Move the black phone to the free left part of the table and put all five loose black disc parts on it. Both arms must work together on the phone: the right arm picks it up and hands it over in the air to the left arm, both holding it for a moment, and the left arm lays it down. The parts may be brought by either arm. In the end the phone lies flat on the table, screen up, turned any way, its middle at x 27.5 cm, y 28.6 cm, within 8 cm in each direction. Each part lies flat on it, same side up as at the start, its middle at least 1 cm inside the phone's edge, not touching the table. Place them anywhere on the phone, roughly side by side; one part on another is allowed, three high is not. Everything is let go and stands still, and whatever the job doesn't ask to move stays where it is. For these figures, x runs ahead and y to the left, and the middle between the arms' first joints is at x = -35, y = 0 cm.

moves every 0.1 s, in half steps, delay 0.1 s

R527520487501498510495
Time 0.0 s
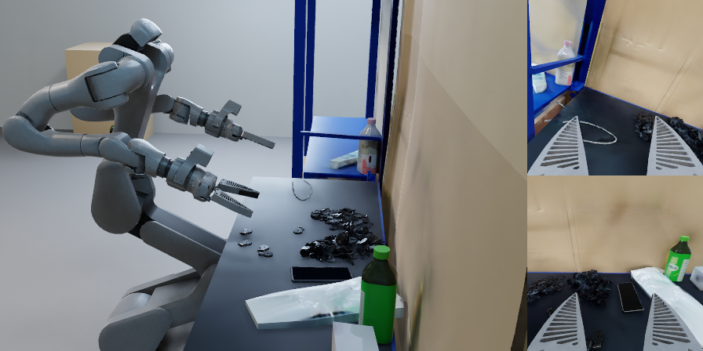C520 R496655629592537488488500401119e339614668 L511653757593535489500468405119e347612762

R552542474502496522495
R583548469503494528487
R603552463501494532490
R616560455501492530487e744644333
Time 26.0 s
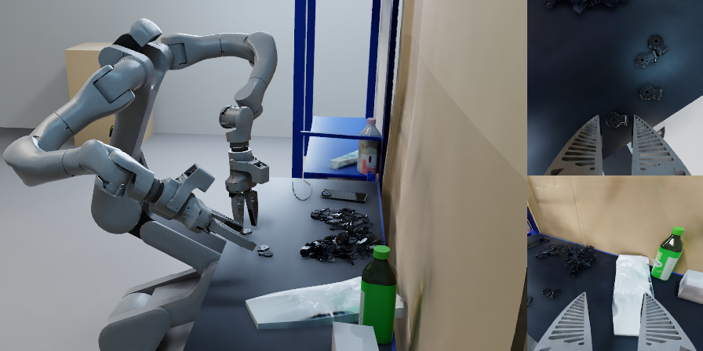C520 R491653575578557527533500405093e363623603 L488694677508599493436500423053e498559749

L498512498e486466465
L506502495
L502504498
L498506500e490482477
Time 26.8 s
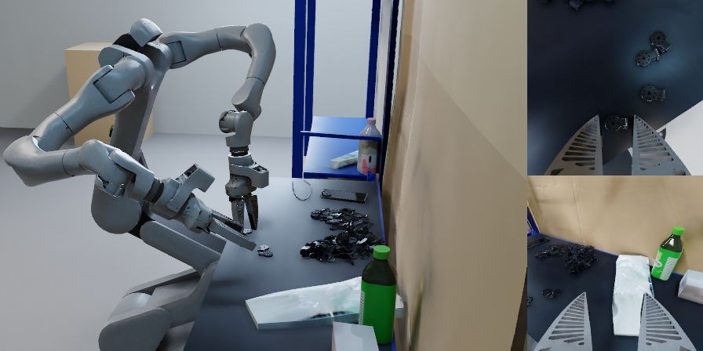C520 R491653575578557527533500405093e363623603 L489697677508599493436500424053e495552742

L496500500
L496502500
L496504500
L498504502500500502478
L498504502500500502478
L496500500500500502491e497496492
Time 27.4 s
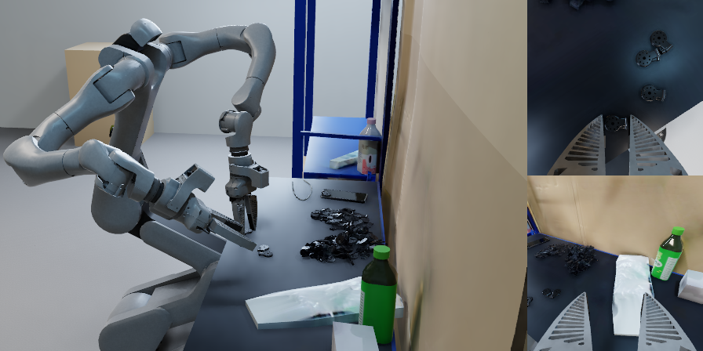C520 R491653575578557527533500405093e363623603 L489697677508599493436500424038e495552742

L496498502500500502494e497496492
L496498502500502500494
L498500502500502500494
L505472508500500500504
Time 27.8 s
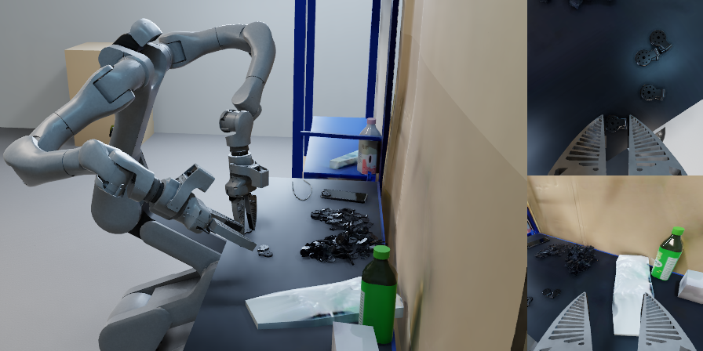C520 R491653575578557527533500405093e363623603 L488697677507599493436499424038e495550743

L511442511
L538424538500496498500
L565420565500492496500
L590450587500488496500
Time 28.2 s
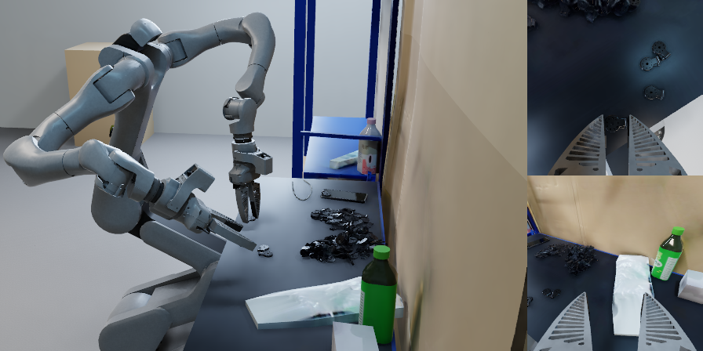C520 R491653575578557527533500405093e363623603 L493686682508599493437500422038e494544749

L599482598498486496500
L603494602497486494500
L603494602498486496500
L607494601498486496500
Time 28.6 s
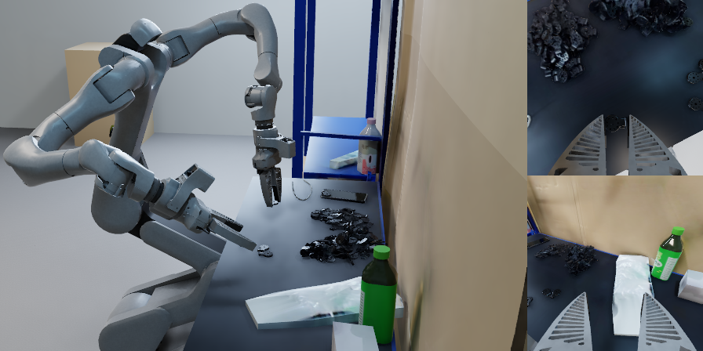C520 R491653575578557527533500405093e363623603 L512682702511599493445500417038e492539767

L608496603497486494500
L606496603497486494500
L604496604498484496500
L604498606498484496500e492526555
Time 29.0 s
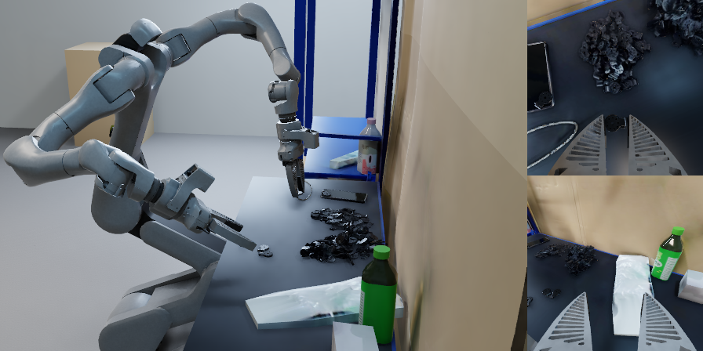C520 R491653575578557527533500405093e363623603 L536682724515598492455500411038e490541781

L604498608500486496500e495530549
L596504608500486498500
L596506608500486496500
L587522595500488496500
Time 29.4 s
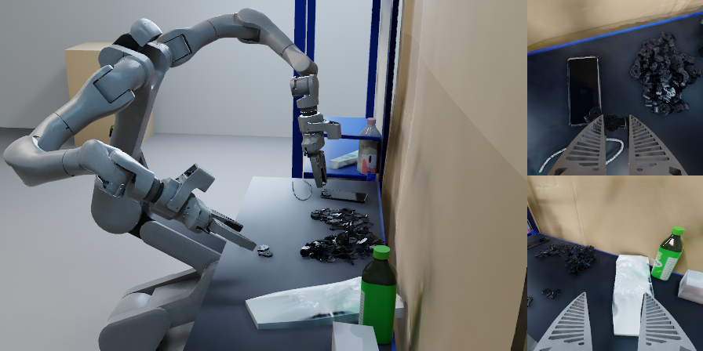C520 R491653575578557527533500405093e363623603 L555681742519598492463500407038e489545787

L573542585500488498500
L542556558500494502500
L518560534
L502544516e510536499
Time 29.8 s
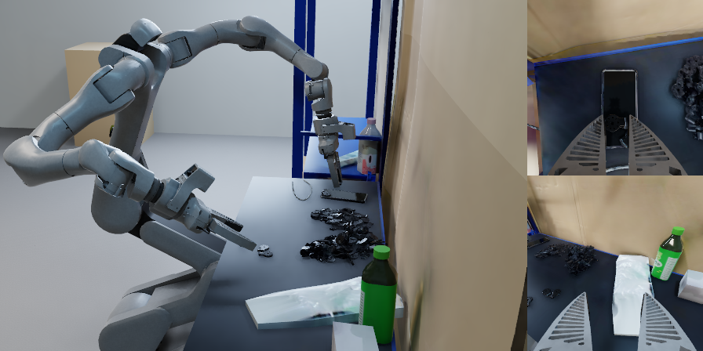C520 R491653575578557527533500405093e363623603 L568688755521597492469499405038e492551787

L499528508e505524506
L493516511
L495508513
L499504510
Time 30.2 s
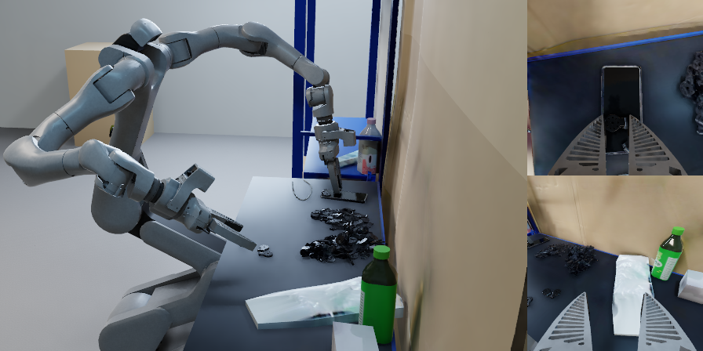C520 R491653575578557527533500405093e363623603 L568693756521598492469498405038e493556786

L499502510
L499502510
L499502508
L499502506
L500500504
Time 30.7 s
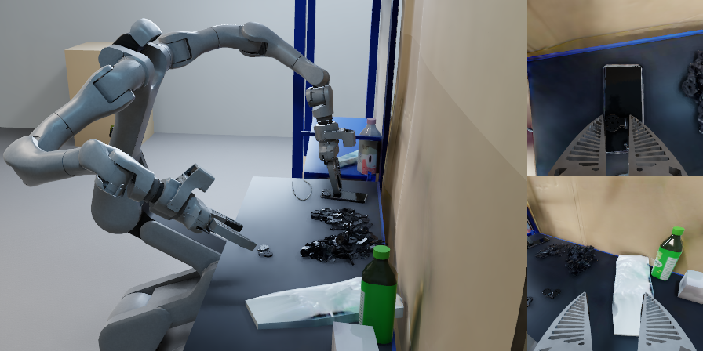C520 R491653575578557527533500405093e363623603 L568693757520598492468499405038e493556786

hold
hold
hold
hold
L500500500502500500514
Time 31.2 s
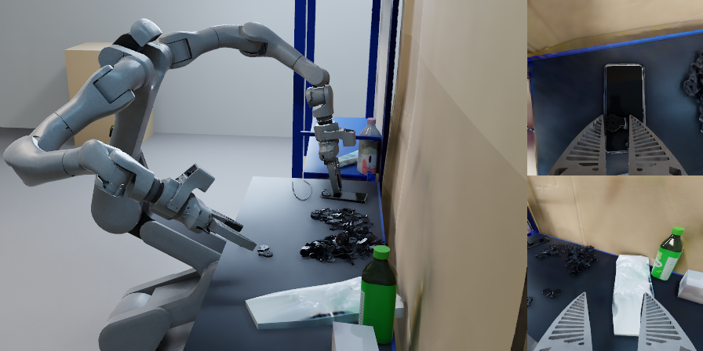C520 R491653575578557527533500405093e363623603 L568693757520598492468499405038e493556786

L500500500502500500513
L498500496500500500509
L498500496
L498500496
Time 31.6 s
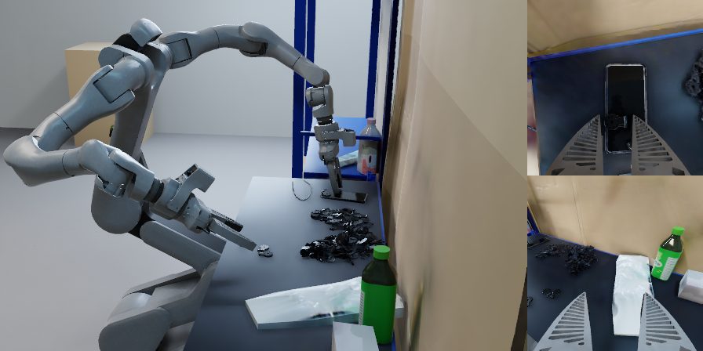C520 R491653575578557527533500405093e363623603 L568693758521598494468500405050e493556786

hold
hold
L495464488498502500500
L490426477500504500500
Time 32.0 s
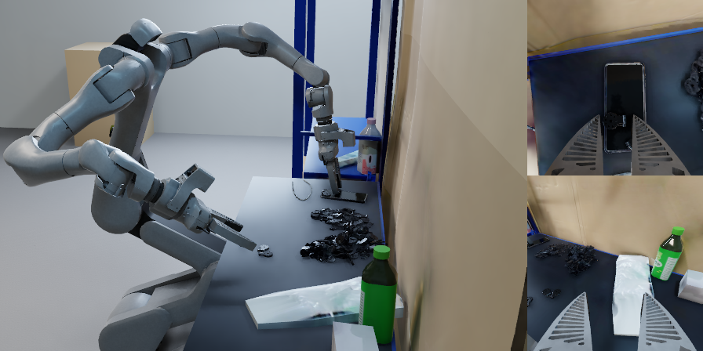C520 R491653575578557527533500405093e363623603 L568692757520598493468500405050e493555786

L461436434502524500500
L436462394502542500500
L423486380504548502500e502490486
L422494376504550504500e511502473
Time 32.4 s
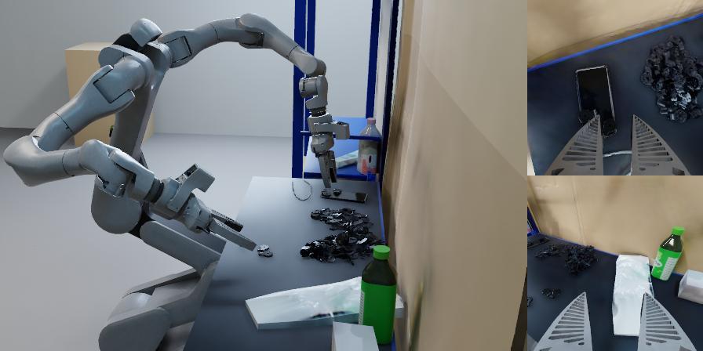C520 R491653575578557527533500405093e363623603 L558681737519598489447500415050e492548785

L413510385507550505500
L411512381506550503500
L414506376506552503500
L416506376506552503500
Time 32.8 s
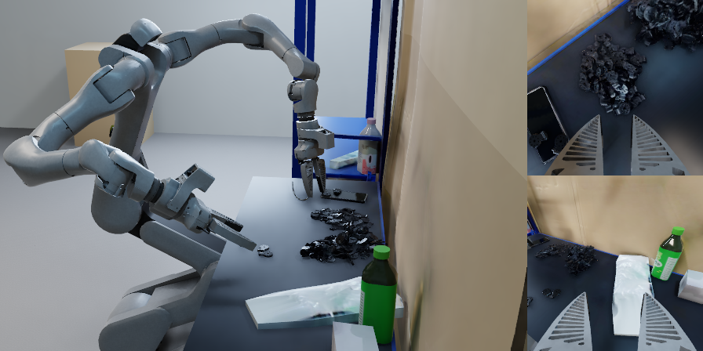C520 R491653575578557527533500405093e363623603 L541682712512598487421501438050e494548775

L416506376506552501495e516516422
L414506376506552503495e513518414
L409514383507550505500
L417510380506550503500
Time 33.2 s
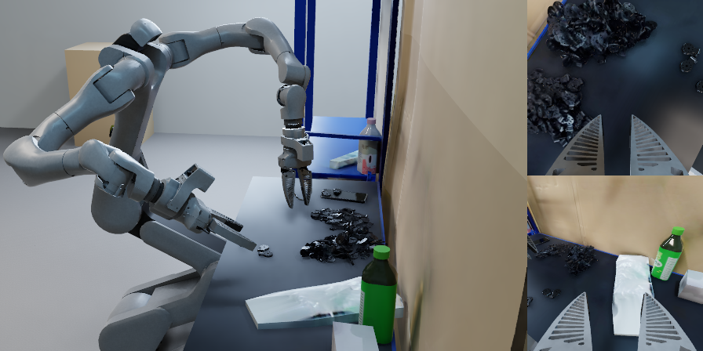C520 R491653575578557527533500405093e363623603 L527682689507599486406502466045e496549760

L419508378506550501500
L419508378506550501500
L424528389504544502500
L431546399504538502500
